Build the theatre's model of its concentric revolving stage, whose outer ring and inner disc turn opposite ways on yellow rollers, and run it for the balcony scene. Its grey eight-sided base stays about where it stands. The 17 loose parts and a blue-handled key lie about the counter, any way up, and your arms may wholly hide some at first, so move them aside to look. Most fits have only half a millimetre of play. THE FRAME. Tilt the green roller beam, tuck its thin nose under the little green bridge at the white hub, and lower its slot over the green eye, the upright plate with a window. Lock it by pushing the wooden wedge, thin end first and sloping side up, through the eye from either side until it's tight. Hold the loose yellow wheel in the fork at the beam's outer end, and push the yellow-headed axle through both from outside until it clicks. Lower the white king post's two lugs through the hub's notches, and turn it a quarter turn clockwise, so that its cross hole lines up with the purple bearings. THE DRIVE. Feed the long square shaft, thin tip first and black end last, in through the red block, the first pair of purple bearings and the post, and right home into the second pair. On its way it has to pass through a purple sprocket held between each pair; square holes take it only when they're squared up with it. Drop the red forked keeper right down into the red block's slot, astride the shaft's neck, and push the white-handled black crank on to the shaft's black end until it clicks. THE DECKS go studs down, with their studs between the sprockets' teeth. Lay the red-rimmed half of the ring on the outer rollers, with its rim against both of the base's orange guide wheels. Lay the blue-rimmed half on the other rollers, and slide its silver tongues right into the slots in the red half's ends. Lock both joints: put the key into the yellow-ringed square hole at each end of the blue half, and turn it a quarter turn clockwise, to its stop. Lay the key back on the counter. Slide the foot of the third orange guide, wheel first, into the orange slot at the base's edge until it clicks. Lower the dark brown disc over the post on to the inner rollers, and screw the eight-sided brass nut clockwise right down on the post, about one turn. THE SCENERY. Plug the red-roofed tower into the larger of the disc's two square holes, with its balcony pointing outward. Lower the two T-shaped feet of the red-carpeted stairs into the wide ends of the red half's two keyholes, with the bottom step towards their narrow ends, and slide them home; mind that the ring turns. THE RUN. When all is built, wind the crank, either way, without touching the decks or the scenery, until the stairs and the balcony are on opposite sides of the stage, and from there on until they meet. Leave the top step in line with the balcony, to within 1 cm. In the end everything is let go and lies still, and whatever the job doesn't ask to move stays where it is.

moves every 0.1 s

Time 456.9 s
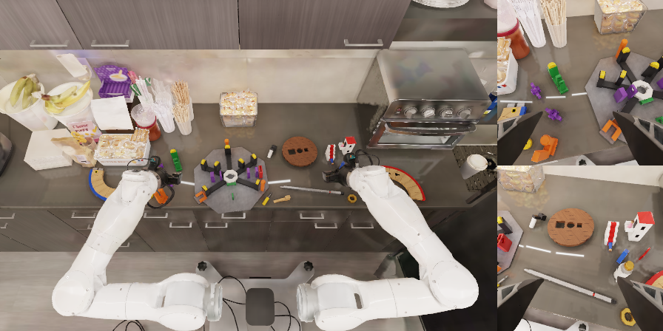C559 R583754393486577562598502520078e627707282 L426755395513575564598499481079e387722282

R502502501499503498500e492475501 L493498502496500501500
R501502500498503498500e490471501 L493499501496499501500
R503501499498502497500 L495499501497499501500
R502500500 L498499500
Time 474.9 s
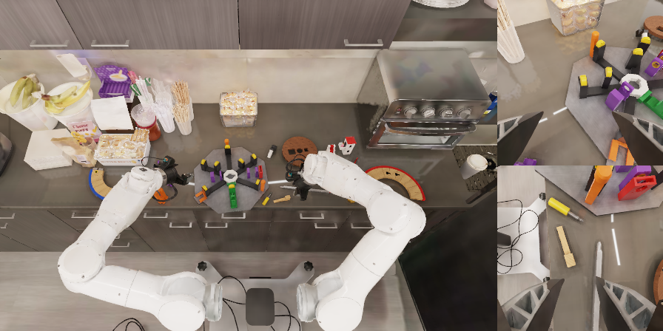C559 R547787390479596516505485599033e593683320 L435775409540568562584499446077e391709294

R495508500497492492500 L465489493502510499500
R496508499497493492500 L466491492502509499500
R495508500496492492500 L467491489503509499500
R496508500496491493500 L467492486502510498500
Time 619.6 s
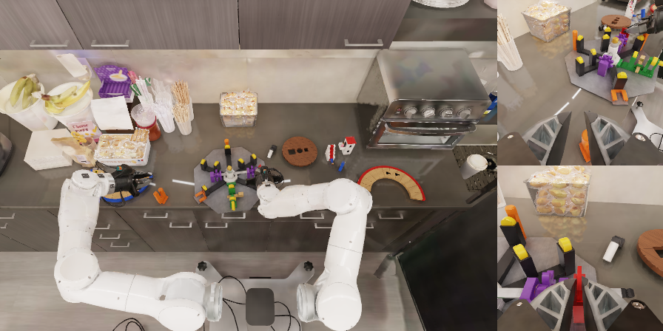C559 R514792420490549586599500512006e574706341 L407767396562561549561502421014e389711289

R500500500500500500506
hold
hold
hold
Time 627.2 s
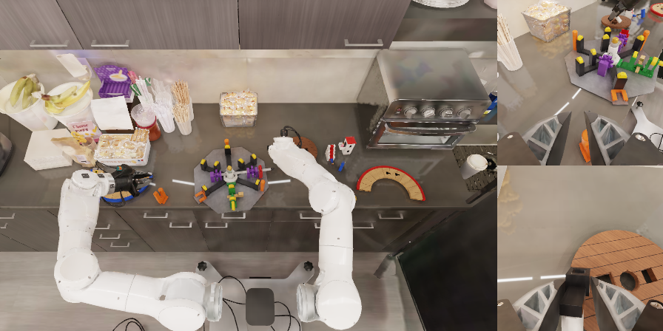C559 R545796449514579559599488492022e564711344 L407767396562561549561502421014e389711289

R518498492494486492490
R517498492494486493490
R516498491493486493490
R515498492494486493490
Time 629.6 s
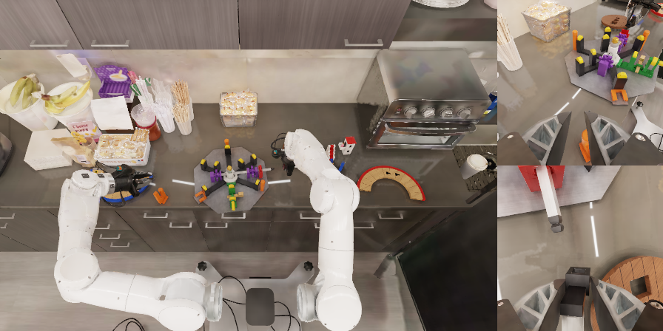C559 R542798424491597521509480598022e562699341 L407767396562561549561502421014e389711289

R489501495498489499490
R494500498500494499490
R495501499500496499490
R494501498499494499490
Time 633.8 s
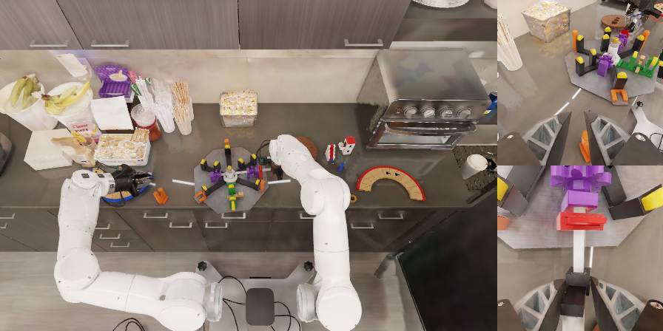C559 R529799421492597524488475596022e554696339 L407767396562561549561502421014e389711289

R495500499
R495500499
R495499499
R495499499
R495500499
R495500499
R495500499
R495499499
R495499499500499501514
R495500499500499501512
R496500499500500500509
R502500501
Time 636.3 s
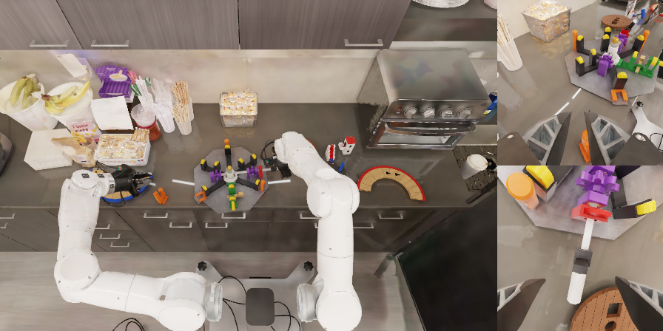C559 R534788418493596527468472590074e557686333 L407767396562561549561502421014e389711289

R522493494503483494500
R522493494502483494500
R522494494502483495500
R523494495503483495500
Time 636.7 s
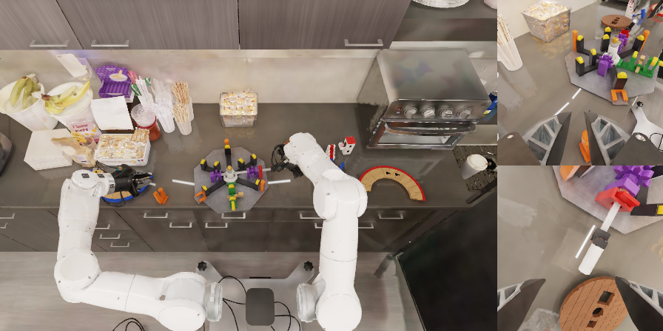C559 R543785416493595529443472577074e560681330 L407767396562561549561502421014e389711289

R523495494503484494500
R522495494503484494500e513492492
R521496493502483494500e514493492
R519496493502484495500
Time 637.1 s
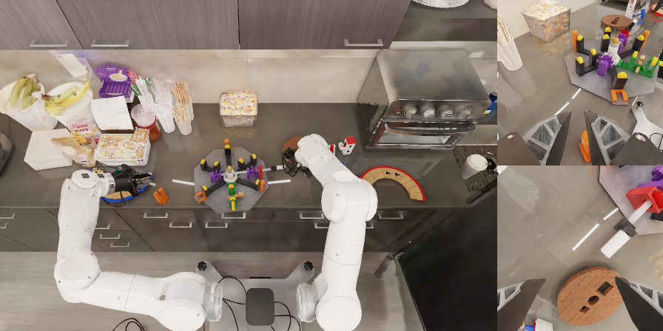C559 R552782414494595532423476559074e564677327 L407767396562561549561502421014e389711289

R521496494502484494500
R522497494502484493500
R522497494502484494500
R521498493502484494500
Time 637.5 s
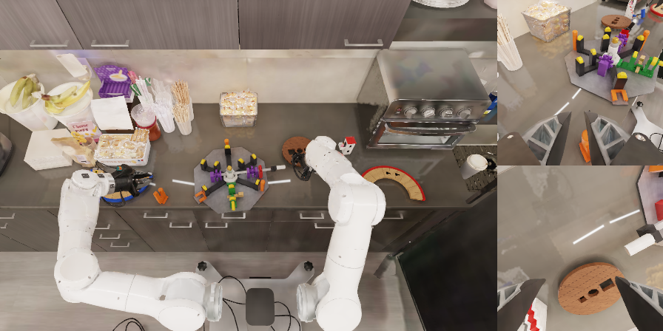C559 R561781412496594534408482536074e568675324 L407767396562561549561502421014e389711289

R522498494503484494500
R521498493502484494500
R521498493502484494500
R520498493502484494500
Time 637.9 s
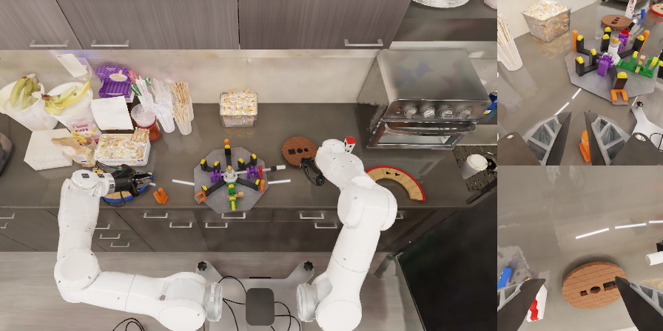C559 R570779410496593537401491511074e573673320 L407767396562561549561502421014e389711289

R522499493502485493500
R523499494502485493500
R523499493502484493500e519500491
R524499493502483493500e520500491
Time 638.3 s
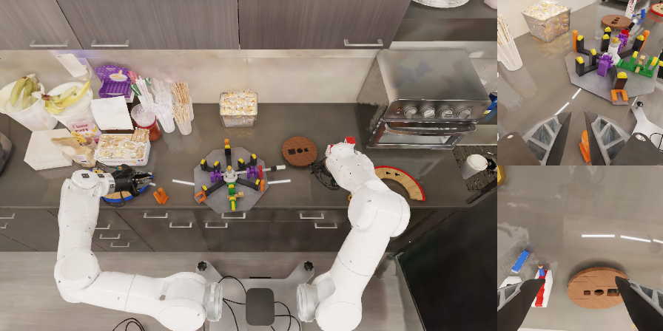C559 R580778408497592540401503486074e579672317 L407767396562561549561502421014e389711289

R524500493502484493500
R525500493502484493500
R524501492501484493500
R525501492502485492500
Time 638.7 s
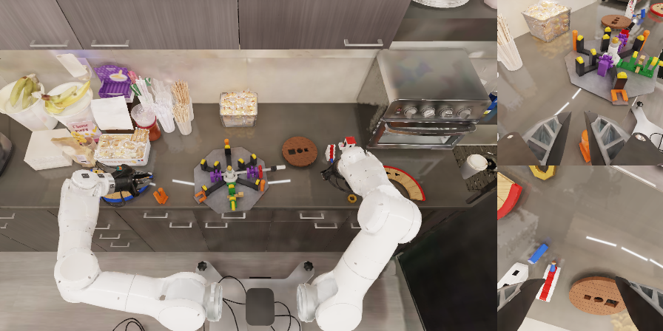C559 R590778405498591542409515463074e584672314 L407767396562561549561502421014e389711289

R525500493502485492500
R525500492501484493500
R526500493502484492500
R527500493502485492500
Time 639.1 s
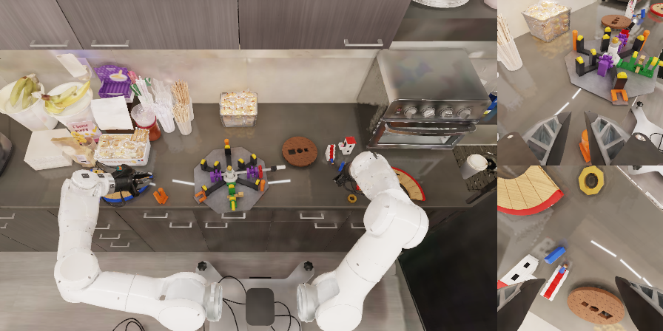C559 R600778403498589545423527442074e587672311 L407767396562561549561502421014e389711289

R525502492501485492500
R526501493502485491500
R526501493502485491500
R526502493502485492500
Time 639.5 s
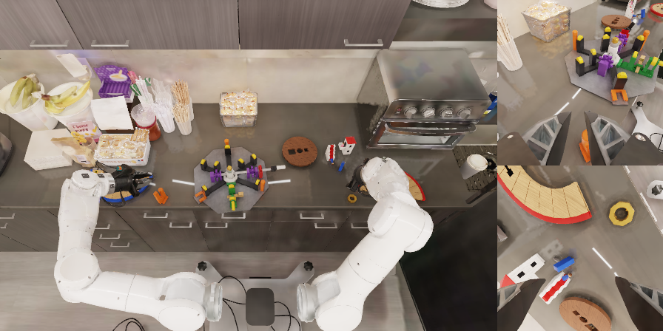C559 R611778400499588547443538427074e589672310 L407767396562561549561502421014e389711289

R526502493501485491500
R527502493501486491500
R526502494502485491500
R527503493502485490500
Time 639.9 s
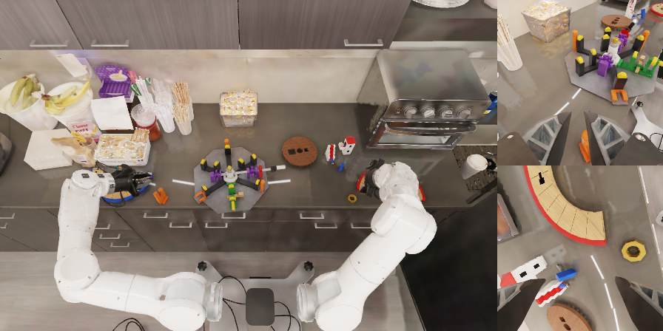C559 R621778398500587549468547418074e591673310 L407767396562561549561502421014e389711289

R527503493502486490500
R526503493501486491500
R526504493501485491500
R527504494502485490500
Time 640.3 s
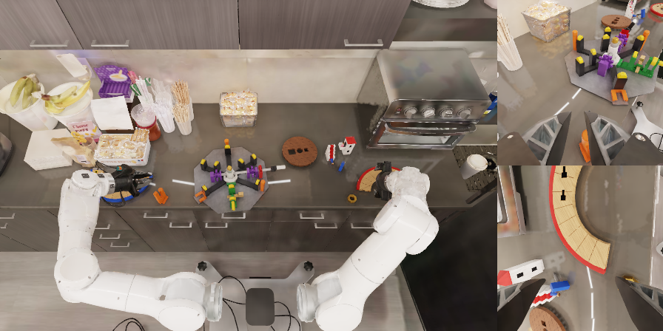C559 R631778396500585552495552415074e593675310 L407767396562561549561502421014e389711289

R526505493501485490500
R525505493501485490500
R524505494501486490500
R523506493501487490500
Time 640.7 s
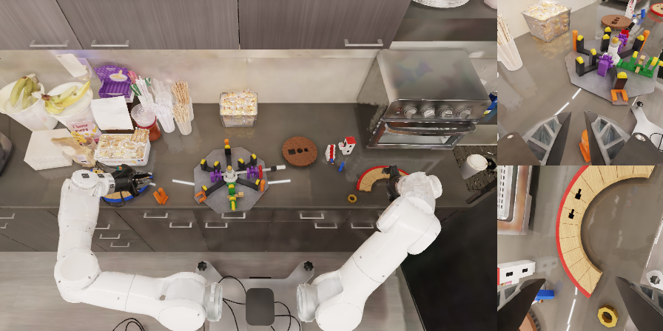C559 R641780393501584554522552418074e597678311 L407767396562561549561502421014e389711289

R522506494501486490500
R522507494501486490500
R522507494502486490500
R522507494502486490500
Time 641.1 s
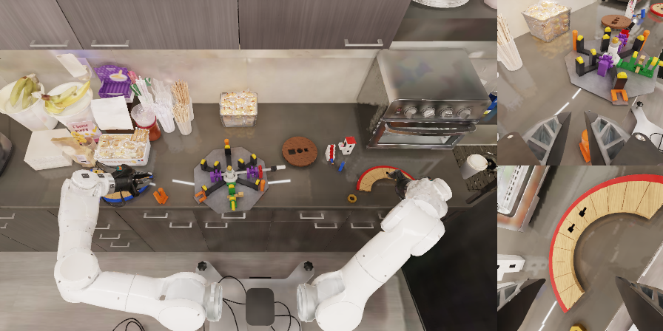C559 R650782391502582557548549427074e600681311 L407767396562561549561502421014e389711289

R522508494501486489500
R522507494501486489500e498513516
R522508494501486490500e496515520
R524509493499486488500
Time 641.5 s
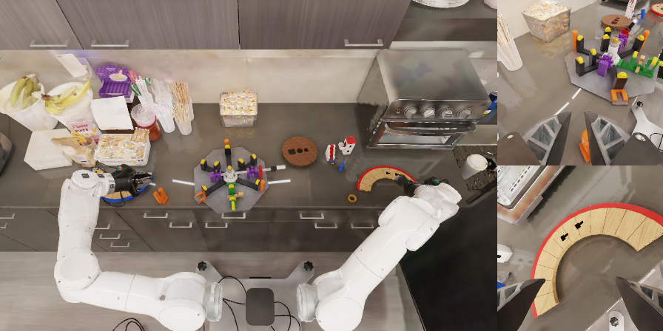C559 R659784389502581559569541441074e601687316 L407767396562561549561502421014e389711289

R523510494500486488500
R522511493500486488500
R523512491500486487500
R523512492500485487500e501532517
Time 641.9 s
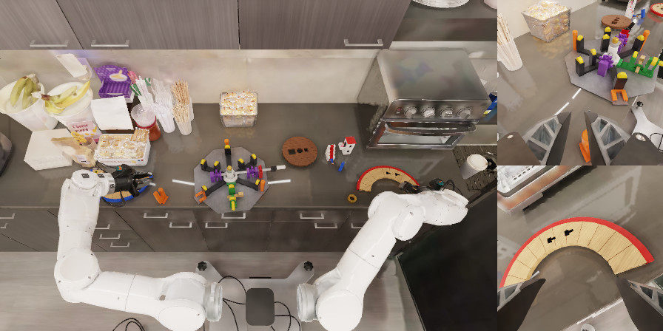C559 R668788388503578562586529459074e600697325 L407767396562561549561502421014e389711289

R522514492499486488500e505533512
R523515492499486488500
R521513493500487489500
R518512494501490491500
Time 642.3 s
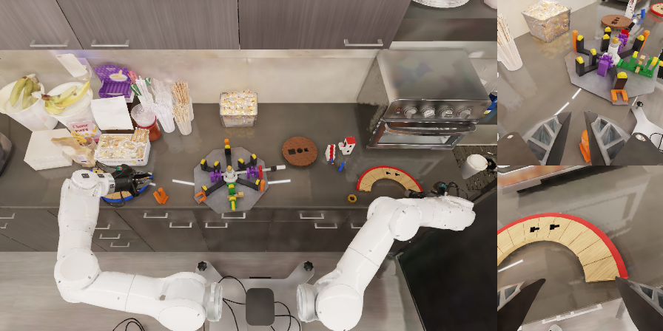C559 R676792385504578563596513477074e604708327 L407767396562561549561502421014e389711289

R513510495500492493500e504527505
R507507497500495496500e498523508
R506506496499495496500
R506505498500495496500
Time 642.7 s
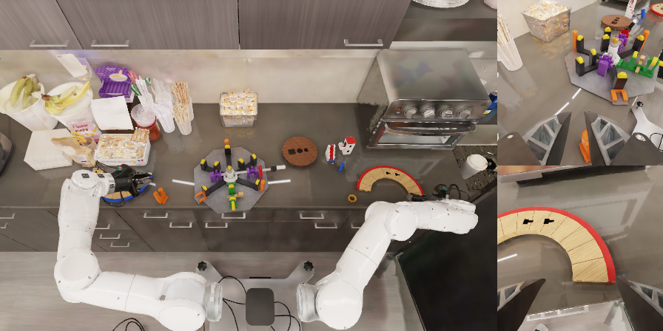C559 R680794385504577564599507485074e605716328 L407767396562561549561502421014e389711289

R508505497500496496500
R506505497500496497500e501516501
R505505498500496497500e501516501
R506507496498496496500
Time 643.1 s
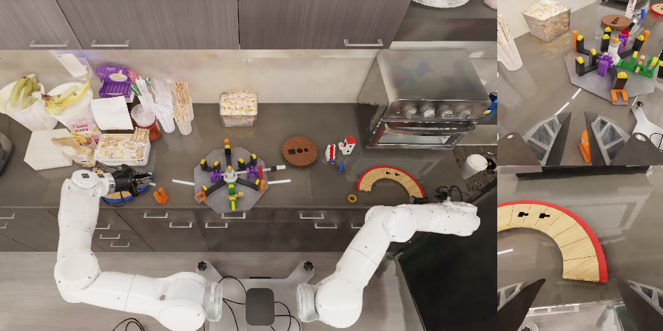C559 R682796384504576564600502491074e606720328 L407767396562561549561502421014e389711289

R505504498500497497500
R504503498
R501502499
hold
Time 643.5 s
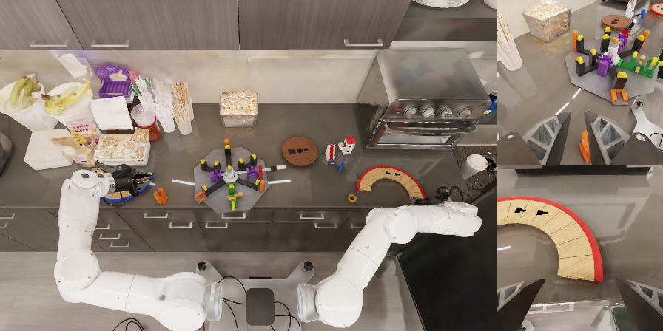C559 R683797383505576565600500493074e607722327 L407767396562561549561502421014e389711289

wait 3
R500509507
R501516512
R501515511499499500500
R501512508
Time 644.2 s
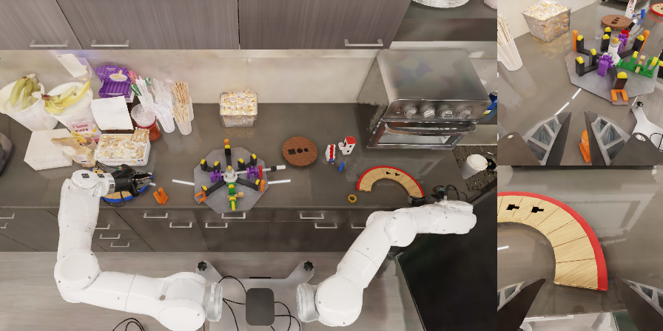C559 R684802387504577564600500494074e609726326 L407767396562561549561502421014e389711289

R501510508
R500508506
R500505505
R501505504
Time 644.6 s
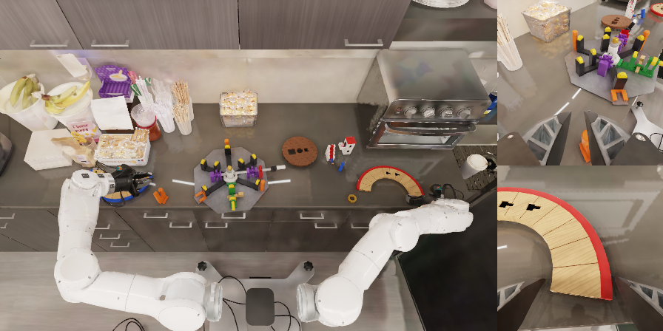C559 R684805390504577564600499494074e611727323 L407767396562561549561502421014e389711289

R501504504
R501504504
R500505504
R500504503
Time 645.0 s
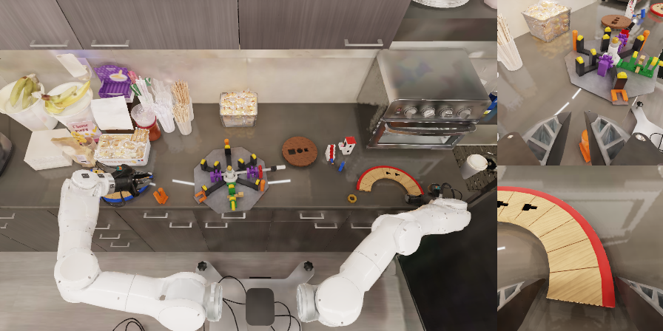C559 R684807392505577564600499493074e612728322 L407767396562561549561502421014e389711289

R500503502
R501502501
hold
hold
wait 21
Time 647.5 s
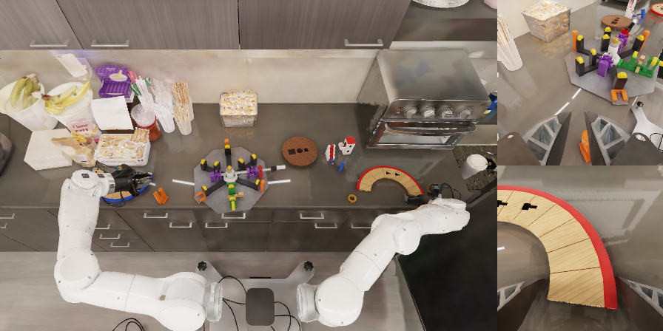C559 R684807392505577564600499493074e612728322 L407767396562561549561502421014e389711289

R500500500500500500460
R500500500500500500460
R500500500500500500460
R500500500500500500460
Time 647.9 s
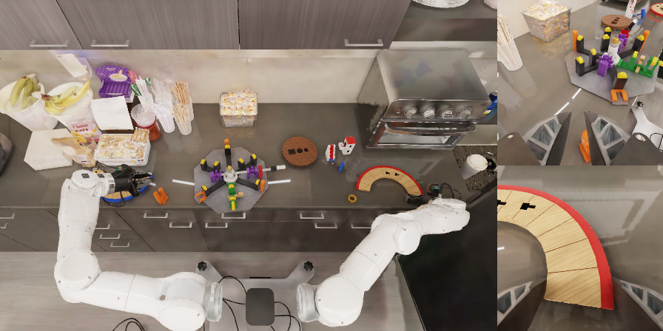C559 R684807392506577564600499493060e612727322 L407767396562561549561502421014e389711289

R500500500500500500460
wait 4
R500490500
R500480500
R500473502
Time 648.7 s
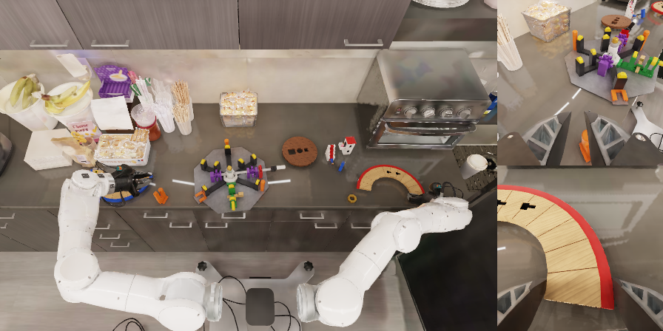C559 R684803391505577564600499493060e611725323 L407767396562561549561502421014e389711289

R500473502
R500483501e493497507
R500493501e495503505
hold
